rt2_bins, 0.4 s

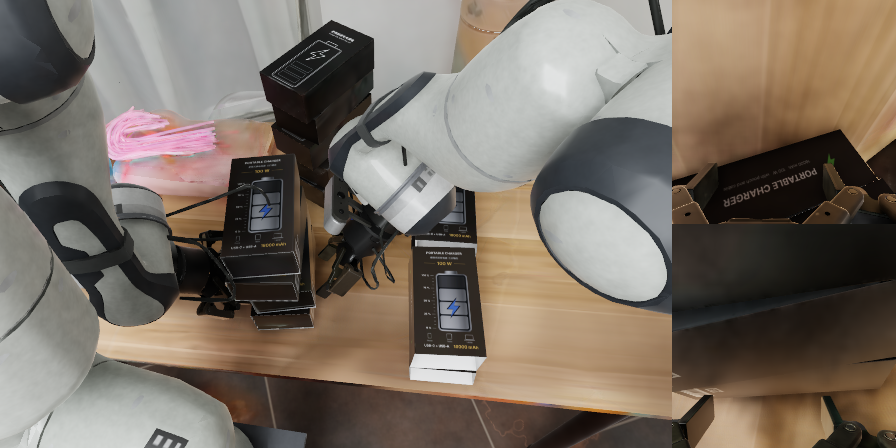R 344 199 25, -29 60 -75, 96 16 -24, 88. L 323 326 32, 38 -53 -76, 92 16 35, 88. Camera -47 51 780, 55 15 -82, 16 -98 -8

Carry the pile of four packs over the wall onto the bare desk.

0 129 128 127 128 128 128 0 128 128 128 128 128 128 0
